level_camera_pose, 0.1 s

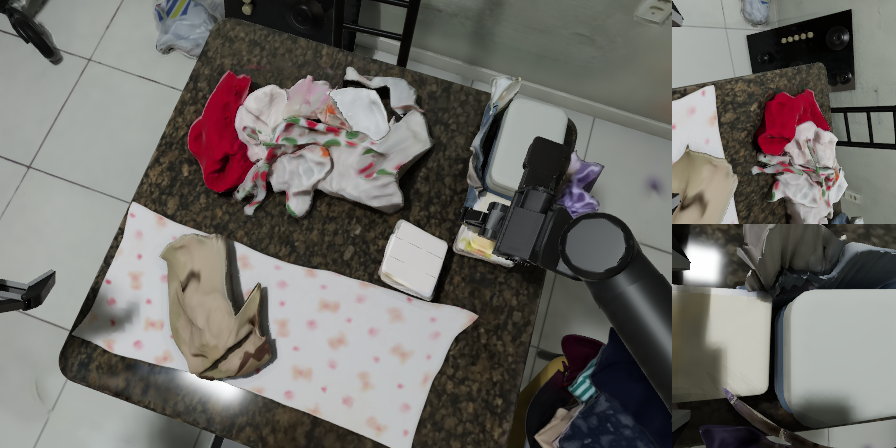R 268 866 251, 9 96 25, 93 1 -36, 93. L -424 736 186, 46 60 65, 82 -2 -57, 107. Camera 959, 0 96 29, 100 0 0
R567717313509596525593501464093 L394684296546560565582498443107

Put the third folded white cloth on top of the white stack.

R567723313510597524594500465092
